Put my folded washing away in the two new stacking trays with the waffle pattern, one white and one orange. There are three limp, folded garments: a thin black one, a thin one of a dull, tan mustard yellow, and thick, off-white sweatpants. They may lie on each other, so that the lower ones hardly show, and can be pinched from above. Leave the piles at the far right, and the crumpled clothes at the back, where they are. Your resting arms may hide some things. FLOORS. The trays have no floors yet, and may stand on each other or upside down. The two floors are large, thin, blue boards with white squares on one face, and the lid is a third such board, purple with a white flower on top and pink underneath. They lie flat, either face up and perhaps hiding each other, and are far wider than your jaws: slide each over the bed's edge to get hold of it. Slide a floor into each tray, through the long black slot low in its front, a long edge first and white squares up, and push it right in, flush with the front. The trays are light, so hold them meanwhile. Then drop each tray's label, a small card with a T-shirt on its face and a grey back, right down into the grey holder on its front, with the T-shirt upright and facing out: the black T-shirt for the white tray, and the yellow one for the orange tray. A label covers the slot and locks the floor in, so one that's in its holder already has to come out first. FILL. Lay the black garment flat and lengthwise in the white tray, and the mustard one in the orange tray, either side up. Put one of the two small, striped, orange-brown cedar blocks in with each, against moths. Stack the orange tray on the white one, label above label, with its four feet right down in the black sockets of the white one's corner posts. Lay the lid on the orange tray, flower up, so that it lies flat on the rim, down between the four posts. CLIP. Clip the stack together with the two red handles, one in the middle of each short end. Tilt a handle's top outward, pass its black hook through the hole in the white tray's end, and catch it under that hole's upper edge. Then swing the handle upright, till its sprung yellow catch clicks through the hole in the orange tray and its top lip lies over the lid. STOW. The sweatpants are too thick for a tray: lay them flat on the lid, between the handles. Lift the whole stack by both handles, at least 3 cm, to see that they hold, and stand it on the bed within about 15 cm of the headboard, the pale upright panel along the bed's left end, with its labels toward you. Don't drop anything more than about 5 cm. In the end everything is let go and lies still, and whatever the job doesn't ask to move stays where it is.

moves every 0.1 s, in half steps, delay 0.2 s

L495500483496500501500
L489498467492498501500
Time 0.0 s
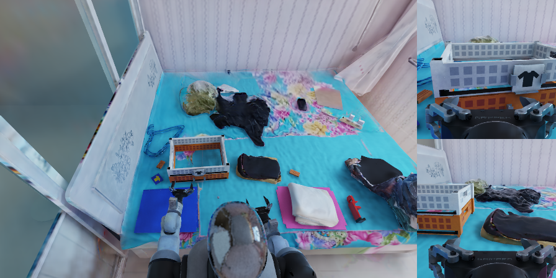C548 R568777385481524595598502519104e587758223 L459780416512522597599494489104e451776252

L474496431482496501500e449474450
L463494401474496502500e432460432
L456502404466496506500
L446514422462494504500
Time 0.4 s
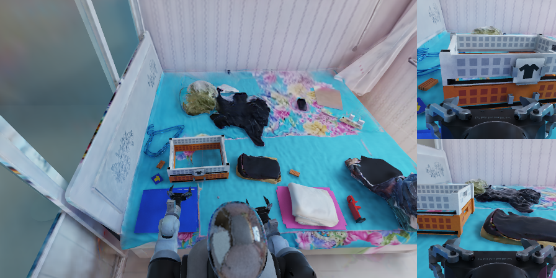C548 R568777385481524595598502519104e587758223 L454782400509539592599492493104e439770247

L440530465461494507460
L435562488451496510460e235354625
L434578529451494510466e306380664
L427582563455494511485e370404680
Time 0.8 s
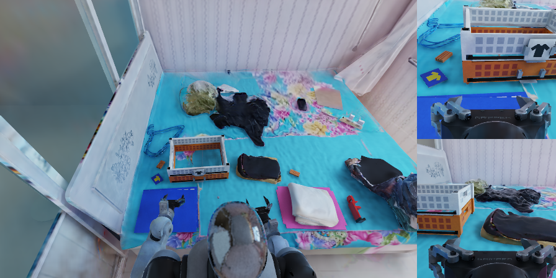C548 R568777385481524595598502519104e587758223 L446786394507557582600490498075e415758253

L436562578469494511495e432436651
L451544573481496509500
L475530547488498504500
L479516530492498503500e487476547
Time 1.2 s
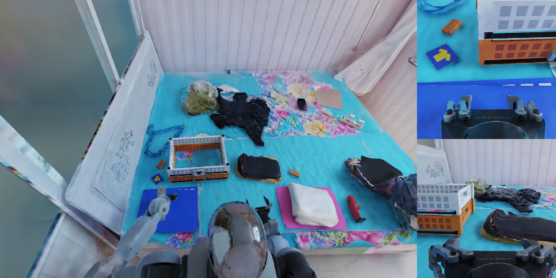C548 R568777385481524595598502519104e587758223 L437800406501576565600495503060e394743278

L488508514e488480524
L487500508
L494500501
L494498501
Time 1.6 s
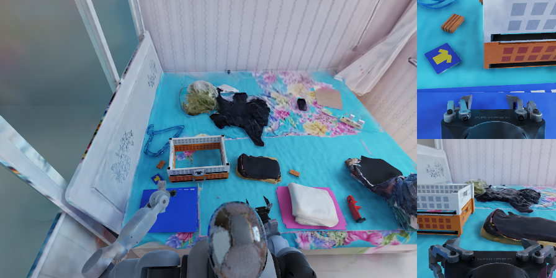C548 R568777385481524595598502519104e587758223 L435803410500578563600496504060e393741286

L494498501
L496498501
hold
hold
L498504500
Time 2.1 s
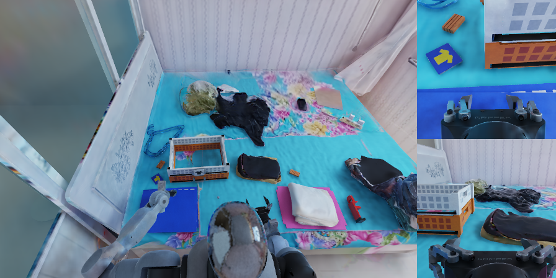C548 R568777385481524595598502519104e587758223 L434803410500578563600497504060e393740286

L500510500
L500514500e486474511
L502516500e482466515
L498514500
L502514500
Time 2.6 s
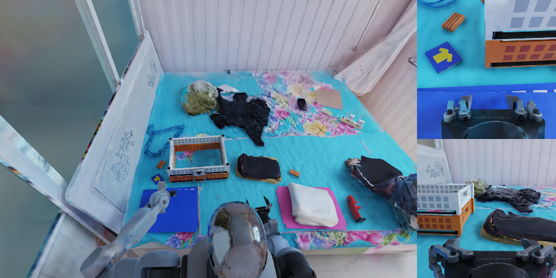C548 R568777385481524595598502519104e587758223 L434805410499578563600497505060e391738287

L502514500e489478510
L504514499e486472514
L501512496
L500500500500500500500
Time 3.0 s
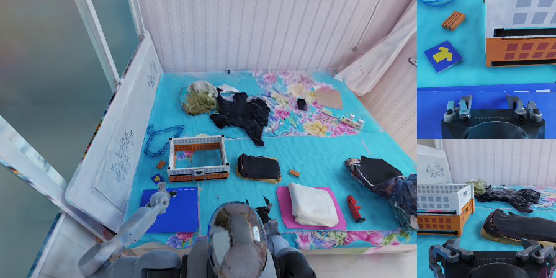C548 R568777385481524595598502519104e587758223 L434806411500577564600497505060e390735289

hold
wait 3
L501498508
L503492516498502500500
L505494528
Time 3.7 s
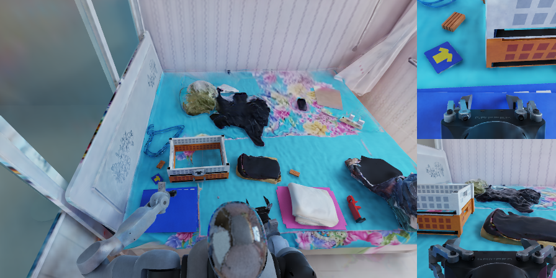C548 R568777385481524595598502519104e587758223 L433806411499577564600497505060e389733291

L510498537e505492540
L510510525e500484535
L502512512
L496510503
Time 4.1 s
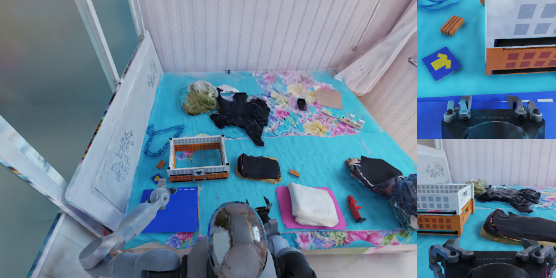C548 R568777385481524595598502519104e587758223 L434806416500577563600496504060e390732295

L500502502
L504500487
L504500473
L502502463e482466487
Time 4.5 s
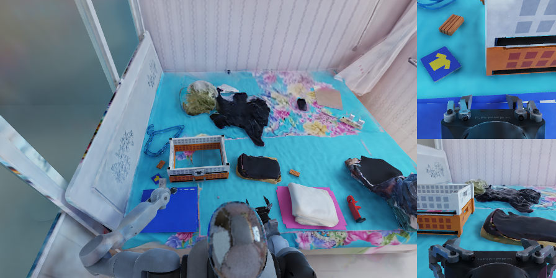C548 R568777385481524595598502519104e587758223 L434807416500577563600497504060e389730295

L504502461e482464489
L503504459
L505506459
L505508457
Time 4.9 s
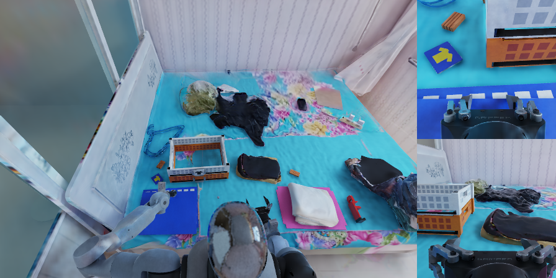C548 R568777385481524595598502519104e587758223 L434806409500577564600497504060e386725292

L505508457
L503508459
L504508465
L503508469
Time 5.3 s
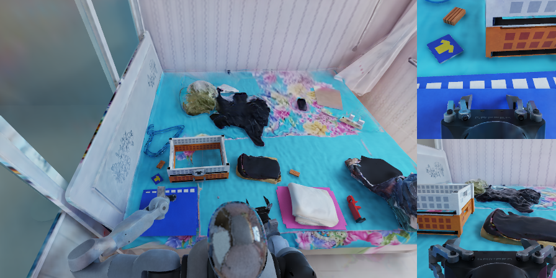C548 R568777385481524595598502519104e587758223 L434806402500577564600497504060e384722289

L503508479
L503508481
L503508479
L502508477
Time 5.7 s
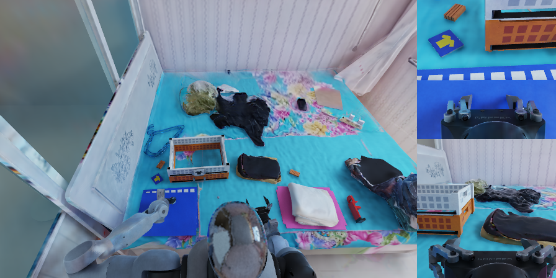C548 R568777385481524595598502519104e587758223 L434806399500577564600497504060e383719287

L500508478
L500508478
L501508484
L502508489
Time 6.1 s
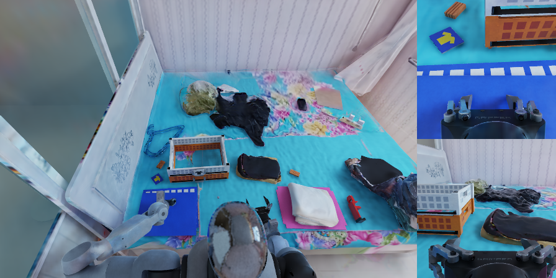C548 R568777385481524595598502519104e587758223 L434806396500577564600497504060e382718286

L503508493
L503508493
L503508493
L503506493
L503506493
L503506493
L503508493
L501494508
L502480522
L503482552500496498500
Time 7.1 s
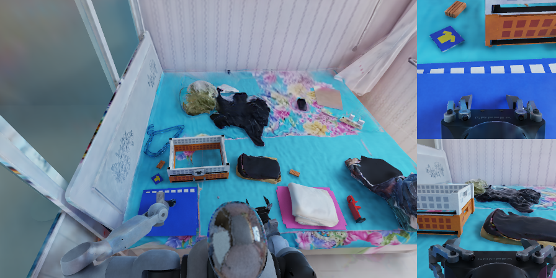C548 R568777385481524595598502519104e587758223 L434806396500577563600497504060e383719286

L507484580504494497500
L509488578504496497500
L507488578504496499500
L506490582504494499500
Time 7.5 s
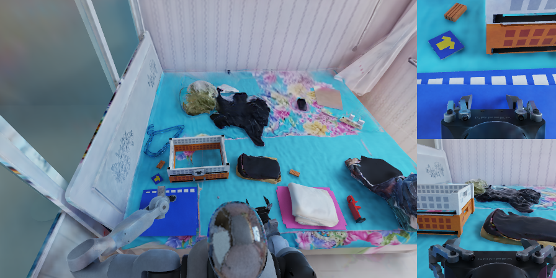C548 R568777385481524595598502519104e587758223 L434805405499579562600497506060e385724292

L508488576504494497500
L504496558e515508542
L506506546e510500537
L507516527
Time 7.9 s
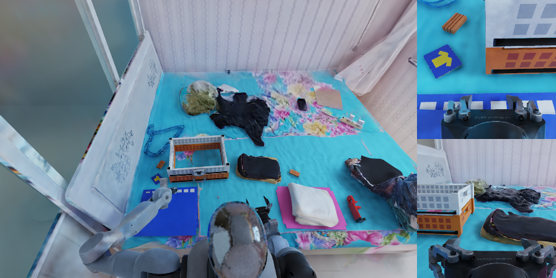C548 R568777385481524595598502519104e587758223 L434806417497579562600497509060e389730299

L509518517
L508508511
L509504505
L509504490
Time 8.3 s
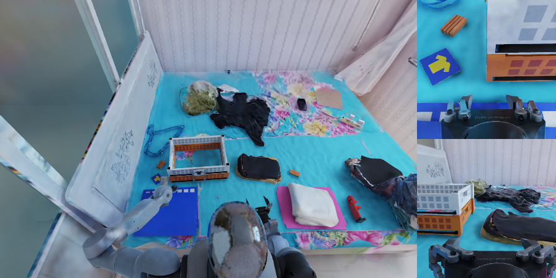C548 R568777385481524595598502519104e587758223 L434808420496578563600497509060e390730302

L509504480
L510504472e488482492
L503504469e487478492
L503506467
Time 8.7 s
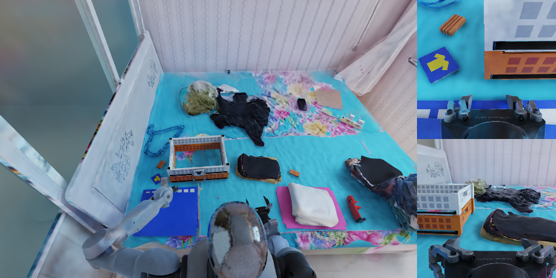C548 R568777385481524595598502519104e587758223 L435808417497577563599496509060e389728300

L503506467
L503508467
L500508465
L500508465
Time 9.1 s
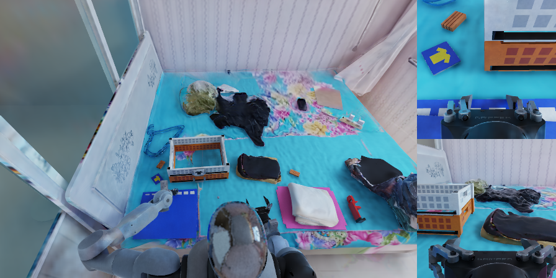C548 R568777385481524595598502519104e587758223 L435808413497577564600496509060e387726298

L502510463
L502510463
L502512463
L502512461
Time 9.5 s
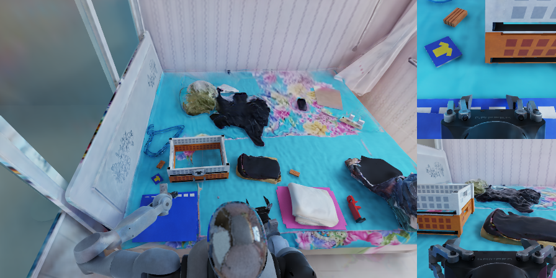C548 R568777385481524595598502519104e587758223 L435808408497577564600496509060e386723295

L502512461
L502514463
L501514467
L501514469
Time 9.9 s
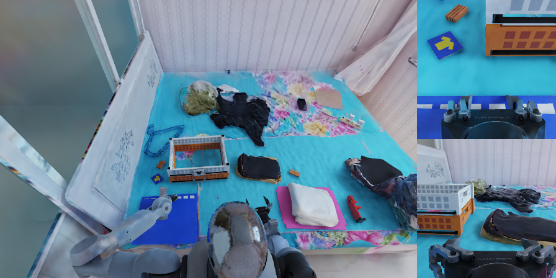C548 R568777385481524595598502519104e587758223 L435807403497577564599496509060e384721293

L500514476
L500514478
L500514474
L499514472
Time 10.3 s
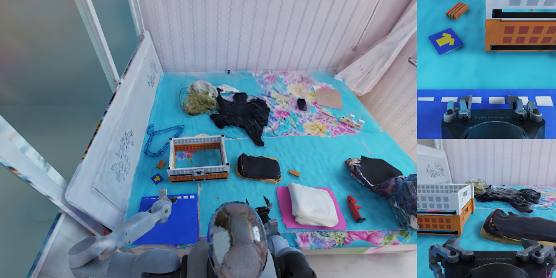C548 R568777385481524595598502519104e587758223 L435807400497577564600496509060e384720291

L500514474
L501514480
L499514484
L500514486
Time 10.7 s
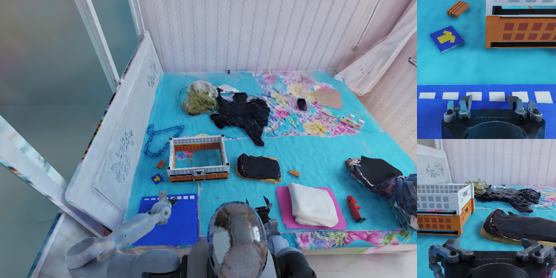C548 R568777385481524595598502519104e587758223 L435807398497576564600496509060e383719290

L500514486
L500514486
L500514486
L500514488
L500514488
R492498503501496494500 L500496490
R487496506502494488500 L500476490
R469488511504488473500e574498528 L504456497501494496500
R456484517506482461500e592500541 L506438513509488492500
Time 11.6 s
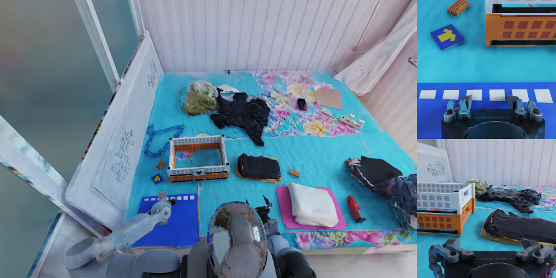C548 R567777385481524595598497521104e591758225 L435807395497579562600497509060e383718289

R444478519507476454500 L513448516519474483500
R447478521507478454500 L516468512526464475500
R447474521507478454500 L522488496524462472500
R445476521507476454500 L526488498524462472500
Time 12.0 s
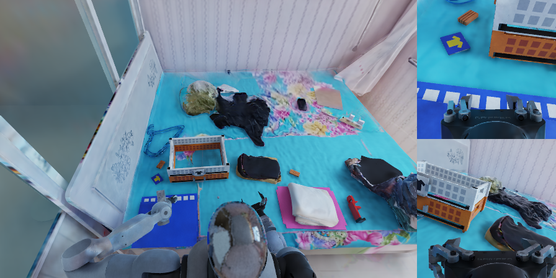C548 R558775389476528593588466533104e605759235 L436799396493572569595484526060e382717288

R443478522507476454500 L531488491525464469500
R445480521507476454500 L528490483525466467500
R444482519507476454500 L522494464524468464472
R447484521509476454500e523512589 L518492452526470461472e504518453
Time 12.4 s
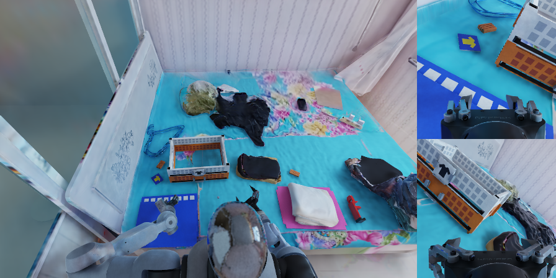C548 R548771393471534590564438544104e616761251 L439799392486561578579459546060e383721284

R445486521509476454500e509516590 L509494432524474462480e497502436
R447492521507478454500 L503496418524476460495
R447492523507478454500 L493500398524480460500
R447494523507478454500e492508599 L484502379527478455500e572520251
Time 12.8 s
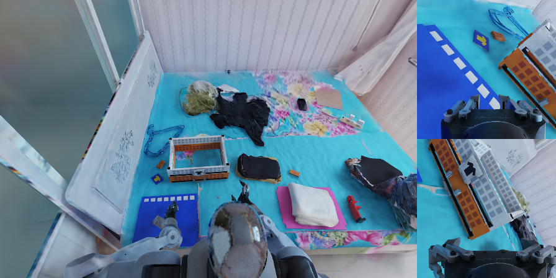C548 R537770397470540586531418549104e621763270 L442799380487550585555432549033e386724270

R447496523507478454500e481510594 L467504349528476449500e589476240
R445498521507478454500 L451504328530474446500e609438241
R447496521506478452500 L439504317530472448500e628416268
R445496521506476452500e459506586 L439506317530472450500e635414309
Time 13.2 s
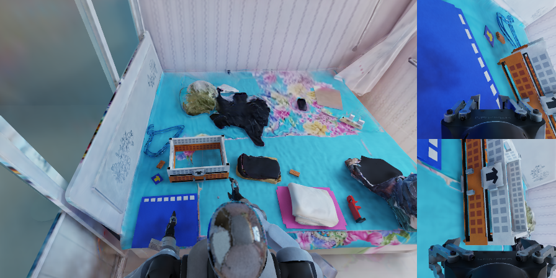C548 R528769401472547584493412547104e620763290 L446799360494538592526411538033e397724236

R445494523507476454500e442516568 L443514329529474457500e621432362
R449502521505478455500 L452522346526478461500e599458411
R449500525506478452500 L472550407518486489500
R449498525508478452500e450488579 L490570461514490512500
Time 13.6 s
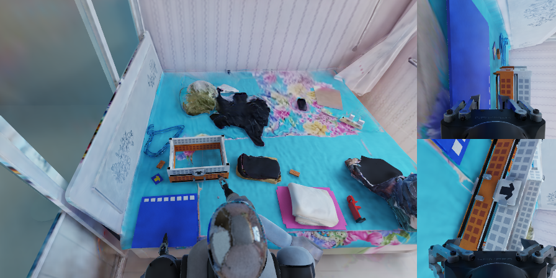C548 R517769405475553581456419539104e612763308 L440801329490519598489402518033e417716208

R449498523509478454500e445486574 L499556494512494512500
R449502521505478455500 L498540500508496509500
R449500525506478452500 L497516505505498505500
R450496527508478452500 L497504505
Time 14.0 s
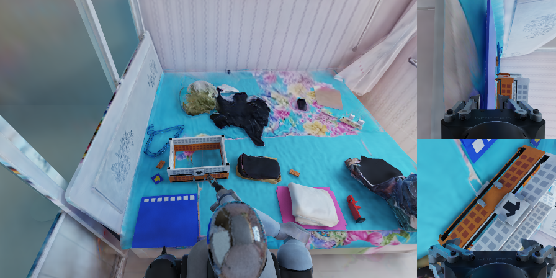C548 R507770409481557580425439526104e602759325 L440812324486511598495401510033e426723205

R451500524506478450500 L497496505
R451498524506480452500 L497496505
R453500524507480454500 L497496505
R455502522507480454500 L496498503
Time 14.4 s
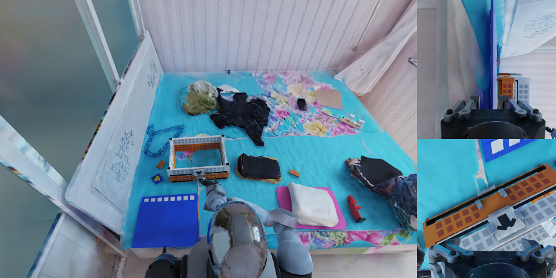C548 R497769414488559580406468510104e591753339 L440813324486511598495401510033e427725205

R463500520506484461484 L496498503
R468500517505486469484e470444550
R484502513503492479488e492414560
R492494512504496485500
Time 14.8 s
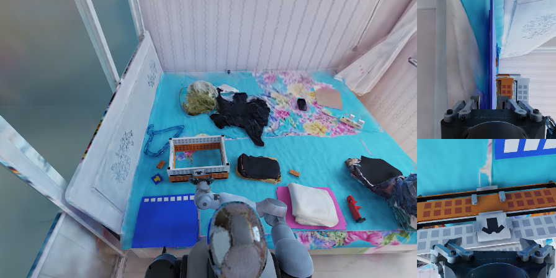C548 R488770417494559581400495496091e582743349 L439812324485510598495401509033e428726205

R497492509505498491500e495448529
R499494506
hold
hold
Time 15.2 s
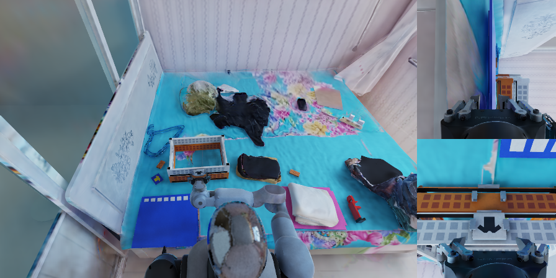C548 R487769418496557582400501494088e581731357 L439812324485510598495401509033e428726205

hold
R498506512
R498512525
R501514528
R501508516e499482508
R500506512e498478511
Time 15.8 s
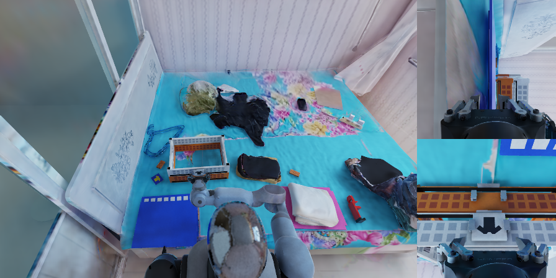C548 R487771422496558582400501494088e581730357 L439812324485510598495401509033e428726205

R498504514
R500508514
R500508512
R498508514e495484507
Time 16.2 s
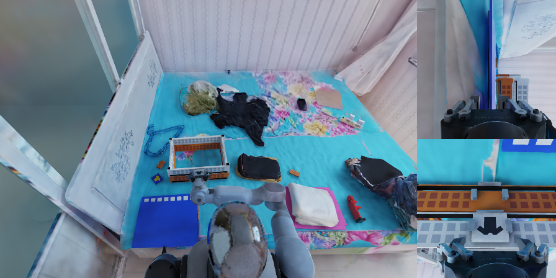C548 R487772424496557582400501494088e580728358 L439812324485510598495401509033e428726205

R498508514e495480509
R500500510
R501500504500500500467
R500500500500500500467
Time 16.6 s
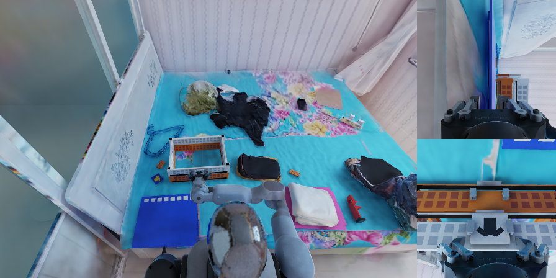C548 R487774427496557582400501494088e580726359 L439812324485510598495401509033e428726205

R500500500500500500476
R500500500500500500486
R500500500500500500486
R500500500500500500486
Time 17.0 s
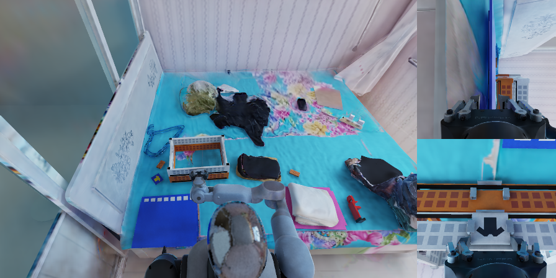C548 R486774427496557582400501494070e580725359 L439812324485510598495401509033e428726205

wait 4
R500484500
R500468500
R498446502
R498436500
R503434469500502502490e503452516
R508440438498502502490e503380532
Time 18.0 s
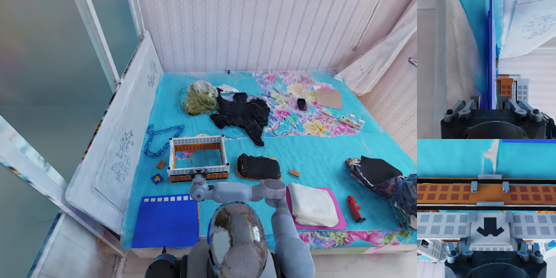C548 R487765427496558582400501494070e580719361 L439812324485510598495401509033e428726205

R518464440488510512490
R539472465481522519490
R548492472472530527490e537438502
R545490476472530529490e544460497
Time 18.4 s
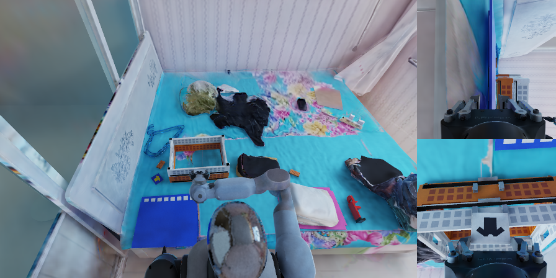C548 R491759415499566575400492505070e583704364 L439812324485510598495401509033e428726205

R545492478472530529490
R545494476470530529490
R544498474468530530490e556490485
R547498476468532530490e560482482
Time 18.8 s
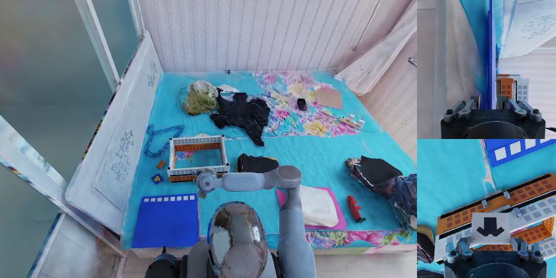C548 R500758410498581559408476530070e593698363 L439812324485510598495401509033e428726205

R547492480472532527490
R545494478472532529490
R544500472470530529490
R546500474468530530490e571498464
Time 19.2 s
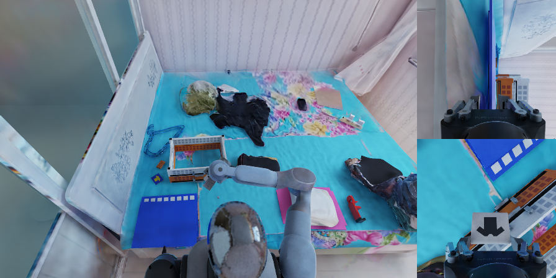C548 R510758404492591540424468557070e605698358 L439812324485510598495401509033e428726205

R544510474468532530490e570494460
R550514484472532527490
R547540476470532527490
R547556476470532529490
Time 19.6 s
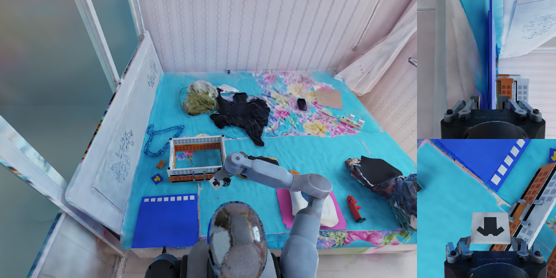C548 R519759398478595521446470579070e619702350 L439812324485510598495401509033e428726205

R546578474468530528490e562546435
R546592474468530528490e558544432
R549612476470530525490
R548626472470530525490
